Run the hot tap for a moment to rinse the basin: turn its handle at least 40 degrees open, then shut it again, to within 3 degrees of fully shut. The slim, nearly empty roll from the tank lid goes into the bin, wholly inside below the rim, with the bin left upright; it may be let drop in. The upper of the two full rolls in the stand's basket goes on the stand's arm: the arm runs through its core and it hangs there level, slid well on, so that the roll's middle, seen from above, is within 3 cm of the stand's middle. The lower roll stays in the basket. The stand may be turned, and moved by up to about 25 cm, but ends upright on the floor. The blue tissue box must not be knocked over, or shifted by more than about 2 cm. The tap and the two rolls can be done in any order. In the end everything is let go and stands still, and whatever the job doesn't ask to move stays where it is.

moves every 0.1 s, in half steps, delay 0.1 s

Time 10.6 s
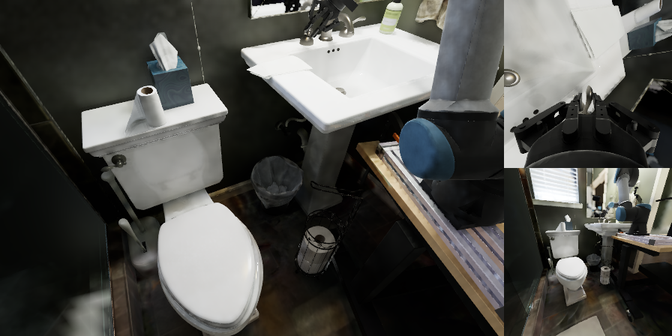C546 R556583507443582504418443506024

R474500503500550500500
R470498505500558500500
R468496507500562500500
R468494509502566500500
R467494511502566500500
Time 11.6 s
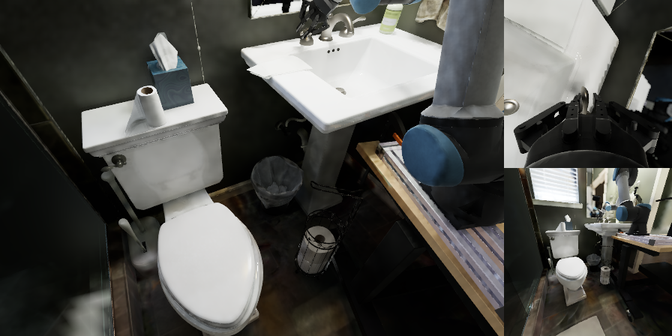C546 R548584511456582535436443552024

R477496519500562502500
R479498519500558502500
R481498519500556500500
R485498517500548500500
R487498515500540500500
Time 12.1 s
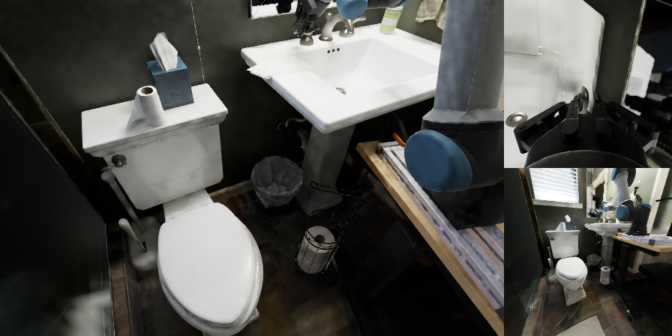C546 R545583514469582547455443569024

R489498512500532500500
R492498510502526500500
R492498506502518500500
R494498504502512500500
R494498502502506500500
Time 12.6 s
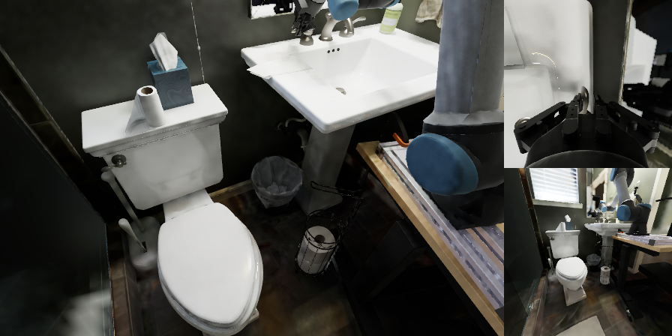C546 R544583516477583552467444576024

R496498502
R498496496502490502500
R500496490500476502500
R503486482500474502500
R509476476500476502500
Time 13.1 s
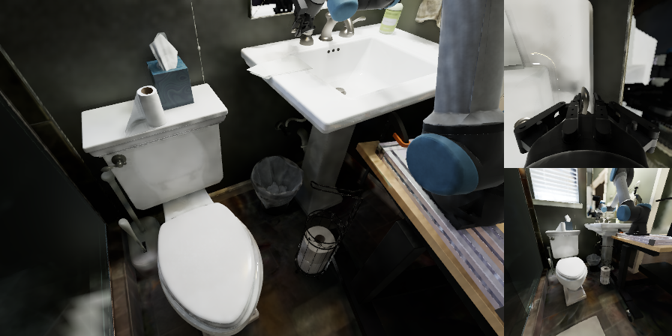C546 R544584515476582551465443575024

R511466472500482502500
R511466474502488500500
R513462475502494500500
R513460475
R513458473
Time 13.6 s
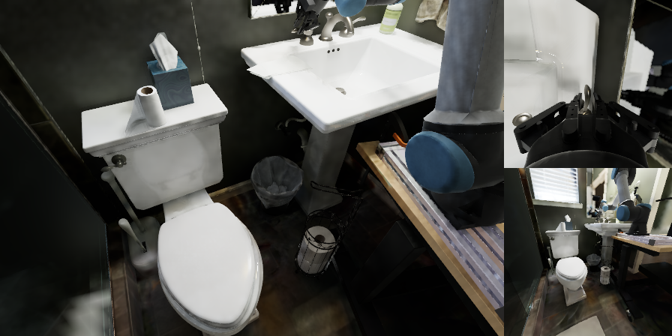C546 R546580512471582549459443571024

R515456473
R511464476
R509474482
R505482488
R502490492
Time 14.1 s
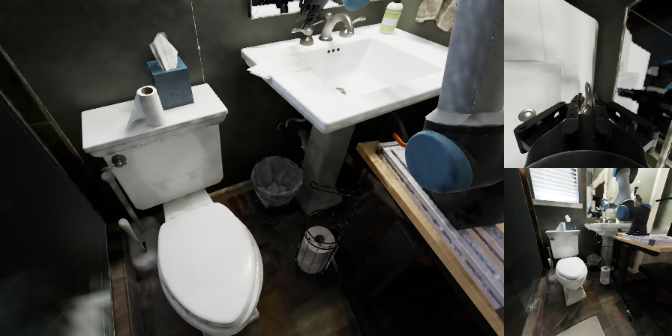C546 R548575509471582549458443571024

R500492494
R500494496
R500496496
hold
hold
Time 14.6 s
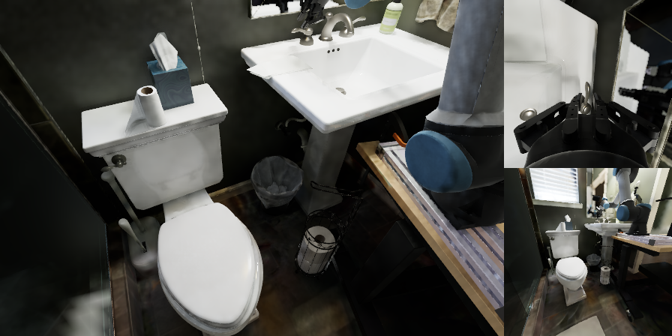C546 R548574509471582549458443571024

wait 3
R496502502
R484502499496502502500
R468502495494504506500
R444504489490508508500
R421506482485512511500
R397508473479516513500
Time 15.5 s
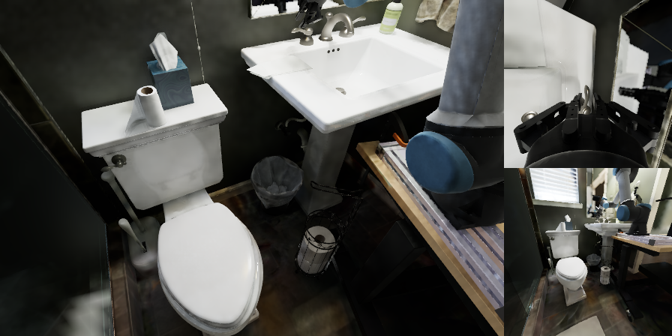C546 R545574508470583548461444573024

R375508464475520515500
R356508453471524515500
R336508443469528515500
R321510430467532515500
R310510415465536514500
